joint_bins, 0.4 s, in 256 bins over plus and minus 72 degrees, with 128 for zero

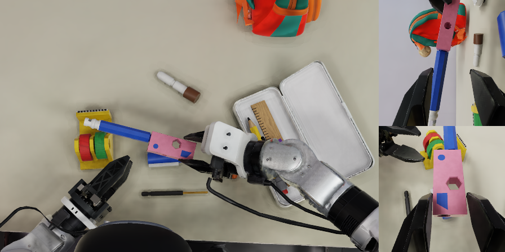R joints -58 -71 63 -15 61 3 30, 259 -29 92, 17 89 -43, 98 -17 3, 30. L joints -17 75 -61 -39 41 26 34, 232 69 83, 77 -64 -2, -1 1 -100, 34. Camera 60 -42 913, 28 2 -96, 6 -100 0

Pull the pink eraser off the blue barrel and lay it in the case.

146 120 126 96 140 122 61 2 122 114 144 140 77 102 134 107
